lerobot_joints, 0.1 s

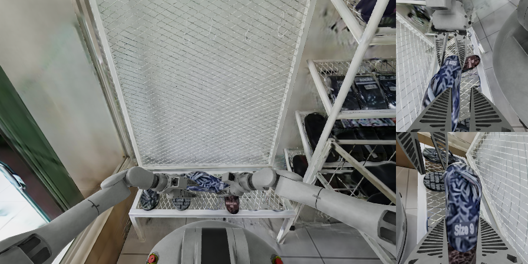R joints -39 -41 -59 -86 1 -16 24, 463 -45 127, 51 51 -70, 86 -20 48, 70. L joints 56 41 31 -86 16 -10 -46, 405 79 161, 37 -64 -67, -85 5 -52, 40. Base. Camera -127 24 814, 86 5 -51, 4 -100 -4
{"right_j1.pos": -39.3, "right_j2.pos": -41.4, "right_j3.pos": -59.5, "right_j4.pos": -86.1, "right_j5.pos": 0.6, "right_j6.pos": -16.0, "right_j7.pos": 24.0, "right_grip.pos": 59, "left_j1.pos": 56.2, "left_j2.pos": 41.2, "left_j3.pos": 30.7, "left_j4.pos": -86.0, "left_j5.pos": 16.2, "left_j6.pos": -10.1, "left_j7.pos": -46.4, "left_grip.pos": 33, "forward.pos": 0.0, "left.pos": 0.0, "turn_left.pos": 0.0}

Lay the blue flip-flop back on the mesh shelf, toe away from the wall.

{"right_j1.pos": -36.0, "right_j2.pos": -42.5, "right_j3.pos": -62.0, "right_j4.pos": -81.0, "right_j5.pos": -3.2, "right_j6.pos": -5.3, "right_j7.pos": 27.5, "right_grip.pos": 25, "left_j1.pos": 54.4, "left_j2.pos": 40.9, "left_j3.pos": 32.0, "left_j4.pos": -85.4, "left_j5.pos": 17.2, "left_j6.pos": -12.2, "left_j7.pos": -47.3, "left_grip.pos": 34, "forward.pos": 0.0, "left.pos": -0.1, "turn_left.pos": 0.0}
